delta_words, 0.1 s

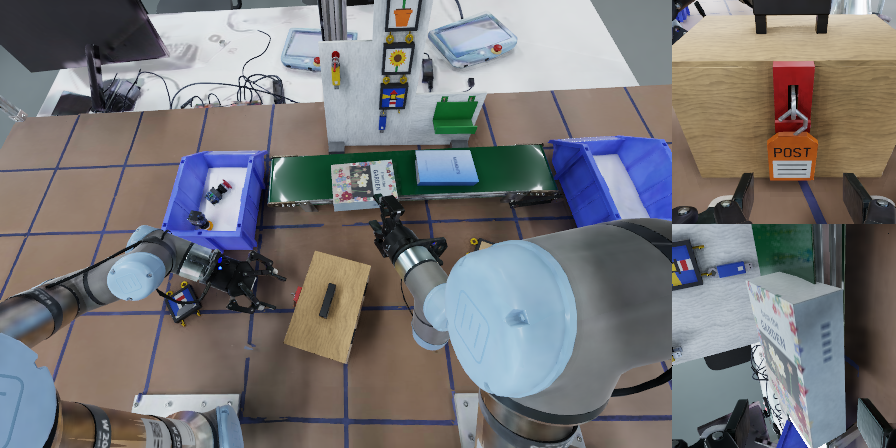R 56 682 348, -35 38 86, -10 89 -44, 77. L -183 732 156, 83 50 -25, -29 0 -96, 66. Camera 814, -5 91 41, 100 6 0

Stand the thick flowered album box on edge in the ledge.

R right 2 down 19 away 1 tipaway 6 ccw 7 tipright 5 close 2 L right 0 tipaway 0 close 1
